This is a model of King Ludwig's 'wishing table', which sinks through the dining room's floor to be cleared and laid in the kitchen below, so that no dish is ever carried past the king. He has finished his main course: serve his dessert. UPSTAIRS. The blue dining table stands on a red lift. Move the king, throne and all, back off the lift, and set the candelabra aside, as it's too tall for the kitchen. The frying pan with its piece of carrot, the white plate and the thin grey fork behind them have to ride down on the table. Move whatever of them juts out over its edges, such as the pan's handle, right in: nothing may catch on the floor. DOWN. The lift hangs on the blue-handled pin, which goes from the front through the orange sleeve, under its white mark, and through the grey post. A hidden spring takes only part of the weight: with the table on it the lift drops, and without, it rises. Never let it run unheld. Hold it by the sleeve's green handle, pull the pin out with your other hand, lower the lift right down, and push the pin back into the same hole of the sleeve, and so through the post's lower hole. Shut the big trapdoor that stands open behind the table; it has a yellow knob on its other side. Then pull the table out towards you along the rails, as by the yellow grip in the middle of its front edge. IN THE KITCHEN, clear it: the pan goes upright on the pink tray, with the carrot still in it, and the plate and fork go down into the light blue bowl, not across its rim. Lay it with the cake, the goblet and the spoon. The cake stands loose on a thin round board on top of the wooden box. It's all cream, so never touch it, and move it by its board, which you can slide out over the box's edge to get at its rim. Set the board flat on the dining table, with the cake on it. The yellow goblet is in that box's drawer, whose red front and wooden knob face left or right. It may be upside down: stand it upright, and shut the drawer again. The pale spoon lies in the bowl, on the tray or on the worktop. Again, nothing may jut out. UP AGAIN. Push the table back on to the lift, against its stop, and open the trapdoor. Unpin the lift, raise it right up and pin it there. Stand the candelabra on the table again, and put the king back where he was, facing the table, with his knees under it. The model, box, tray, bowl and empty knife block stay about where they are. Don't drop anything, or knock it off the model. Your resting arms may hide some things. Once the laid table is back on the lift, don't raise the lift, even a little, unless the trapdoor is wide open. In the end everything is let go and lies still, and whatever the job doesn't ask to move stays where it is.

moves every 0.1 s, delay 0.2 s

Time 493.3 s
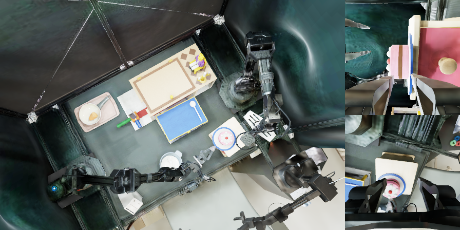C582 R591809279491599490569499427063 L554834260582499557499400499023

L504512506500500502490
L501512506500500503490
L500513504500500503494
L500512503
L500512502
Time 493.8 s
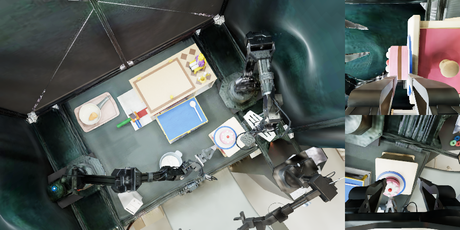C582 R591809279491599490569499427063 L555835261582499557500400499015

L500512502
L500510502500499502494
L500506502500499501494
L500502500
hold
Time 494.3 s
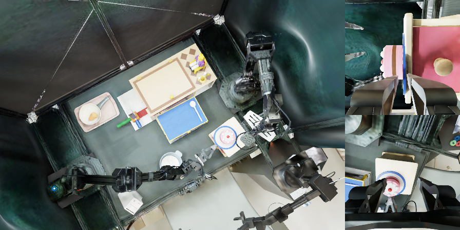C582 R591809279491599490569499427063 L555837261582501557501400499010

hold
hold
L500501499500500500493
L501500499501500500493
hold
hold
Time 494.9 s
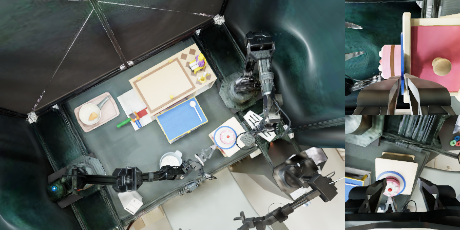C582 R591809279491599490569499427063 L555838262582501558501400499003

hold
L500495500
L500492499
L500489499
L500487500
L500487500
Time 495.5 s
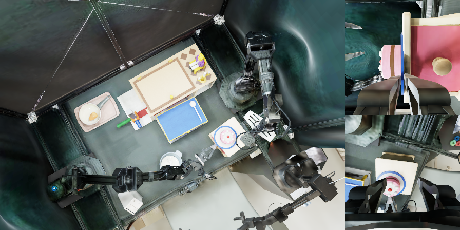C582 R591809279491599490569499427063 L556837262582501558502400498003

L500488500
L500488500
L500487500
L500487500
L500487500
L500490500
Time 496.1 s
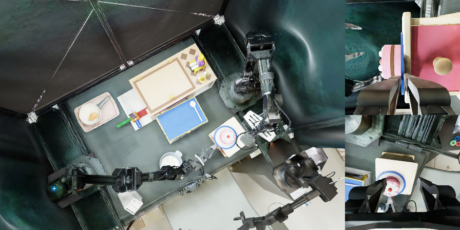C582 R591809279491599490569499427063 L556837262582502558503400499003

L499493499
L499497500
hold
hold
L500502499
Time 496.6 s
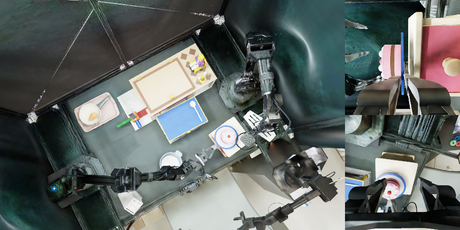C582 R591809279491599490569499427063 L556834262582500558501400499003

L500502499
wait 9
L497500497
L494500496
L494499496
L495498494
L494499494
L496499494
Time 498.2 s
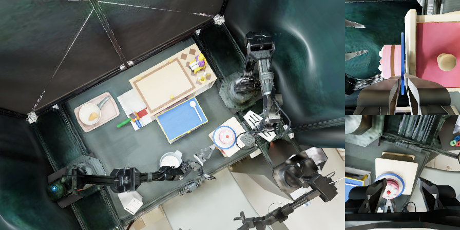C582 R591809279491599490569499427063 L554835261581501558503400498003

L498499496
L499502498
L500502498
L500501498
L500501498
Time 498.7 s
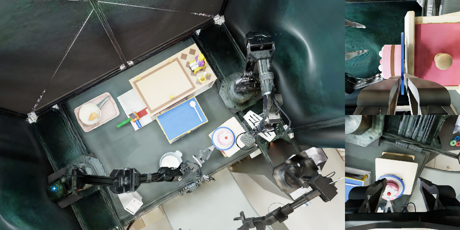C582 R591809279491599490569499427063 L552836260581501558502400498003

L500502498
L500502498
L500503498
L500502499
L500502499
L500502500
L500502500
L500502500
L500502500
L500502500
L500502500
L500502500
L500502500
L500502500
L500502500
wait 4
L500503499
L499506499
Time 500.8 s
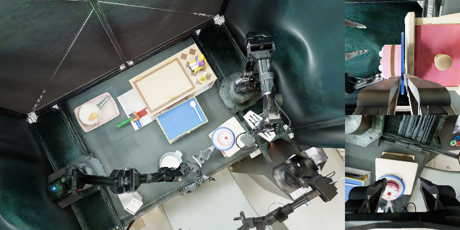C582 R591809279491599490569499427063 L552836260581501558502400499003

L499504499
L499503500
hold
hold
L500501500500500500518
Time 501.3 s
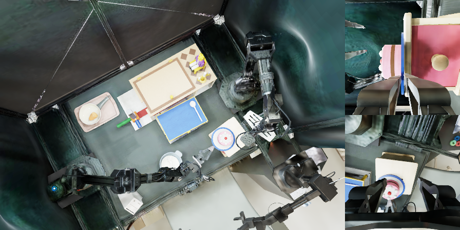C582 R591809279491599490569499427063 L552837260581500558501400499003

L500501500499500500518
L500501500499500500513
hold
hold
hold
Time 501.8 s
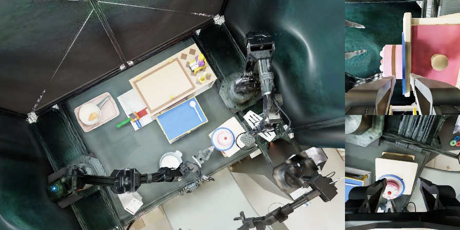C582 R591809279491599490569499427063 L552837260581500558501400499020

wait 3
L502499502
L504500503
L505499504
L507498505
L508495508
L507496508
L505495508
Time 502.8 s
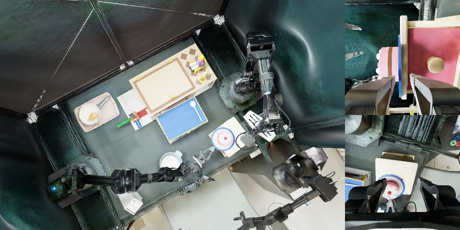C582 R591809279491599490569499427063 L554839259582502557502400500020

L503495508
L502495508
L502494508
L501495508
L501496506
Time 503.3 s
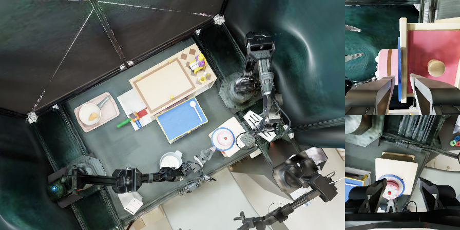C582 R591809279491599490569499427063 L555839259582502557502400500020

L501497504
L500499502
hold
hold
hold
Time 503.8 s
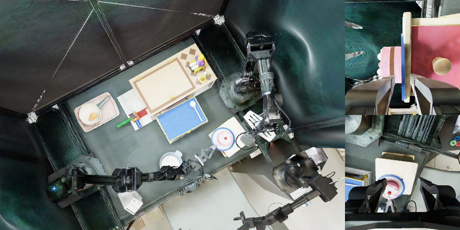C582 R591809279491599490569499427063 L555837261582501558502400499020

L500500500501500500492
L500500499500501500492
L500500499500501500495
hold
hold
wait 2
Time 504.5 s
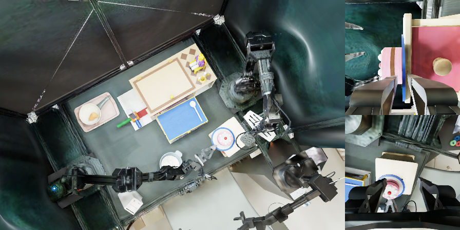C582 R591809279491599490569499427063 L555837261582501557501400499012

hold
hold
hold
hold
L500500500500500500488
L500499499500500500488
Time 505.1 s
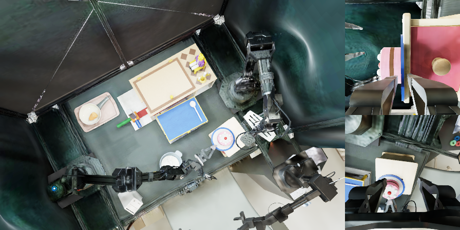C582 R591809279491599490569499427063 L555838261582501557502400499012

L500499500
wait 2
L500495500
L500492499
L500488499
L500485499
L501486499
